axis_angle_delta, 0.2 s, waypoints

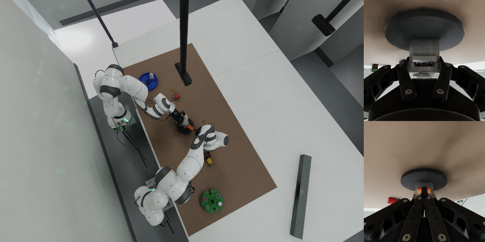R 529 -57 83, -32 59 -74, -88 -47 0, 0. L 477 42 61, 38 -73 -56, 88 47 -1, 55. Camera 273 -331 1453, 13 28 -95, 91 -42 0

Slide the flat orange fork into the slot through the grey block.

right position: 0.2 -0.1 -0.3; rotation: -0.98 -0.20 -0.01 0.4; gripper: 0.0
left position: 0.0 0.0 0.0; rotation: -0.68 -0.02 -0.73 0.3; gripper: 1.5
